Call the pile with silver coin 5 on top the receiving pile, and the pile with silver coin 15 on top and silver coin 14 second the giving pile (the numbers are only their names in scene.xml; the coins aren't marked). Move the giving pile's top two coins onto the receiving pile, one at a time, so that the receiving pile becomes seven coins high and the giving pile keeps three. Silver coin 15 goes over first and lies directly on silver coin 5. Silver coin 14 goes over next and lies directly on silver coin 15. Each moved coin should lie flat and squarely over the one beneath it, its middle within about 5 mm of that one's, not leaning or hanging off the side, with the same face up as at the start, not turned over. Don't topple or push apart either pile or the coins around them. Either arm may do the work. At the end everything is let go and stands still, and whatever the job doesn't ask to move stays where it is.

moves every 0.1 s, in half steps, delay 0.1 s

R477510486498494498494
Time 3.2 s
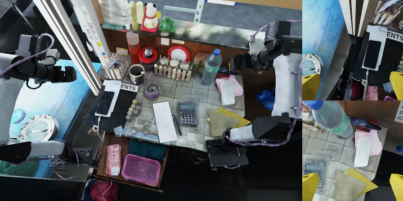C562 R600640369498589545600499507094 L402638355491586550599504511095

R456520474494490498494
R435530463492484495491
R429526458494484496494
R431528454494486496500
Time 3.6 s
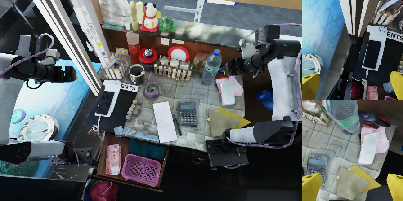C562 R590645364494591540599499517084 L402638355491586550599504511095

R458518469498494496500
R458520471496496496494
R452522470496494496494
R437528465494490496500
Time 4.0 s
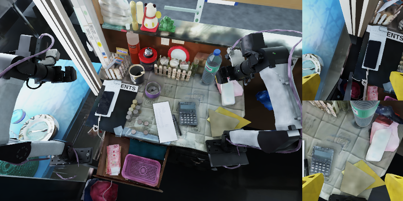C562 R581649359494593537597497524079 L402638355491586550599504511095

R456520472496494496500
R458518475496498496494
R452522472496496496494
R439530463494492494495
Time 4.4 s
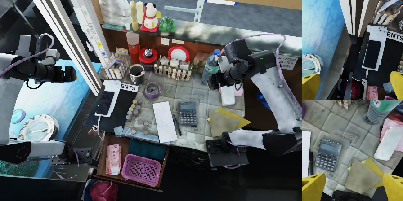C562 R571653354493594533595496532073 L402638355491586550599504511095

R458522473496496496500
R460522477498498496492
R454524476496496496494
R436532469494490494500
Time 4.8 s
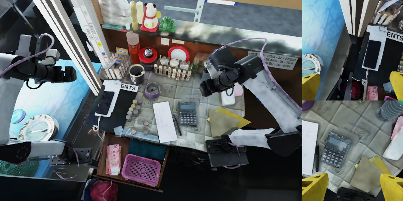C562 R563657348493595530592495539066 L402638355491586550599504511095

R451526480496494496500
R453528482496496496494
R449530480496496496494
R436534473494490494500
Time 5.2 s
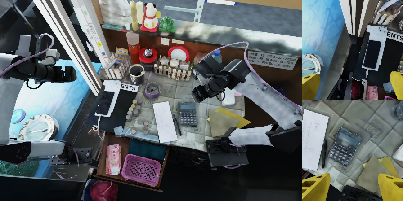C562 R553661343492596526588495546060 L402638355491586550599504511095

R449530480494494496500
R451530482496496496494
R447532480496494496494
R432536473494488494495
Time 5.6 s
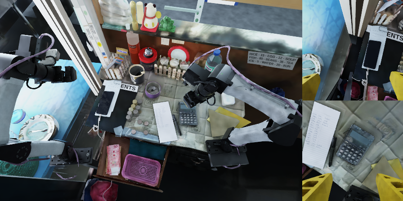C562 R544665339492597522585495552055 L402638355491586550599504511095

R449530480494492496500
R447530482494494496493
R442526477496492498494
R426532470494488498500
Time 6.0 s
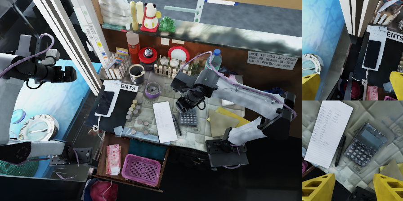C562 R536671335495598518581493558048 L402638355491586550599504511095

R440520477496490500500
R439518481496490502494
R435518479494490502494
R420526470492486499500
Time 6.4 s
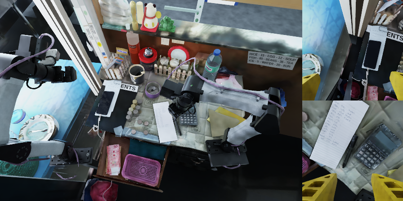C562 R526676331496599515576493564043 L402638355491586550599504511095

R438524475492488499500
R440526475492488499494
R438526475492488499494
R422530470492484499495
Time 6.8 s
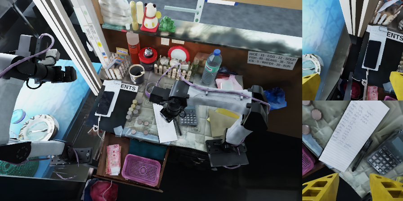C562 R517681327497599511572494570037 L402638355491586550599504511095

R440526475494488500500
R442530475492488499500
R440530475492486497500
R426538468490482497500
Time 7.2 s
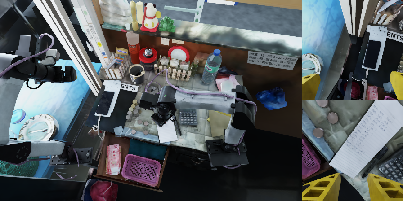C562 R507686323497600507567496574036 L402638355491586550599504511095

R446534472492484495500
R452536474492484495500
R454532478492484497500
R450534478492484497500
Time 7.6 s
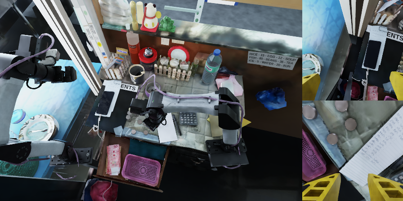C562 R498692320498600504562498578036 L402638355491586550599504511095

R458536477492484495500
R468532479492486495500
R473524484494488496500
R479520486494490496500
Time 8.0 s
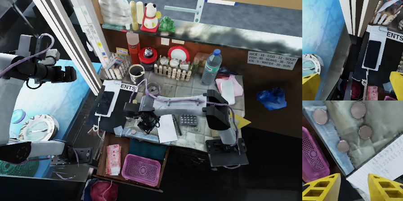C562 R492698317500600501558499582036 L402638355491586550599504511095

R481518488494490498500
R485520487494490496500
R487520489496490496500
R487520489496492496500
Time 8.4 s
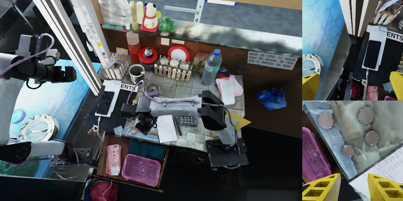C562 R490700317500600500556500583036 L402638355491586550599504511095

R487520487496492496500
R491514489496492498500
R493510491496494498500
R497508492498494498500
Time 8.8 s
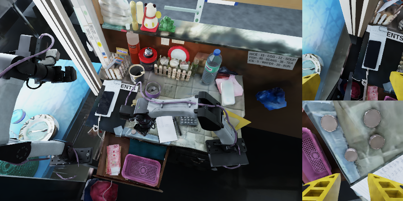C562 R488701316500600499554501584036 L402638355491586550599504511095

R499506492
R498506494
R498506494498496496500
R498506494
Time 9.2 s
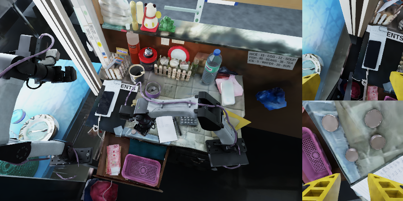C562 R488702316500600499553501584036 L402638355491586550599504511095

R500506494
R506504496
R506500498
R504500500
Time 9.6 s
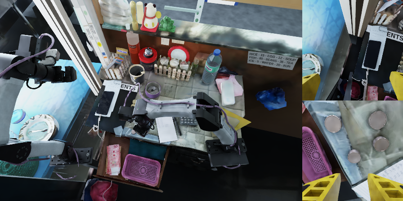C562 R488702315501600498553501585036 L402638355491586550599504511095

hold
hold
hold
hold
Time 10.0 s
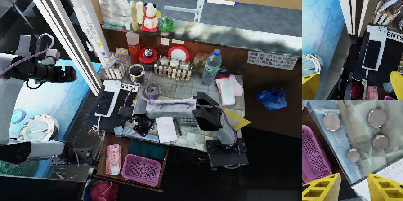C562 R488702315502600498552501585036 L402638355491586550599504511095

R496518502
R492538503500500502500
R492552503
R496558502
R498550502
R498542502
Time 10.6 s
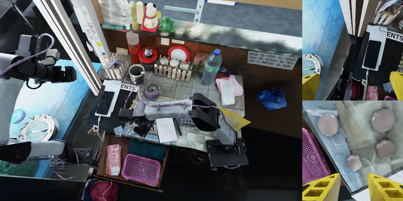C562 R488709315502600498552500585036 L402638355491586550599504511095

R496534504
R498532504
R500526502
R502524502
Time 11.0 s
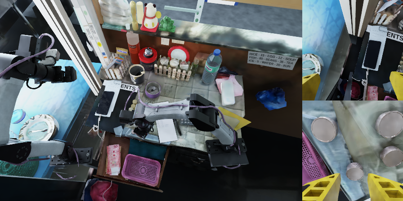C562 R487713316501600498552501585036 L402638355491586550599504511095

R504524502
R506524500
R508524501
R508522501500500498500
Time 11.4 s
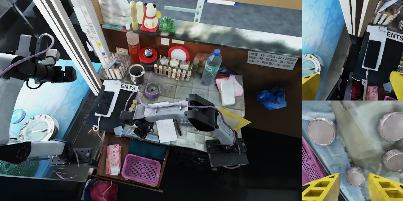C562 R487714316501600498552501585036 L402638355491586550599504511095

R508520501
R508518501
R508516501
R506514500
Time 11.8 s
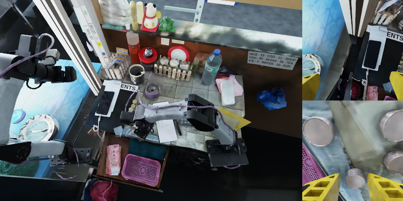C562 R487715316501600498552501585036 L402638355491586550599504511095

R506514500
R506512500
R504508500
R506508500
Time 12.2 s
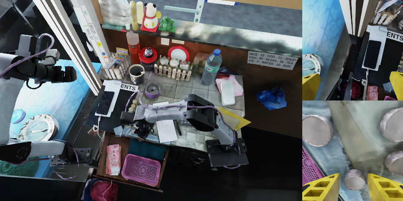C562 R487716315501600498552501585036 L402638355491586550599504511095

R506508500
R502498500
R498488502
R498486502
R496482502
R496482502
R496482504
R496482504
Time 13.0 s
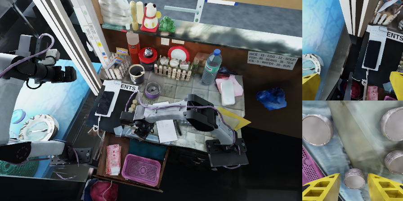C562 R487716315502600498552501585036 L402638355491586550599504511095

R496482504
R494482502
R494482502
R492482503
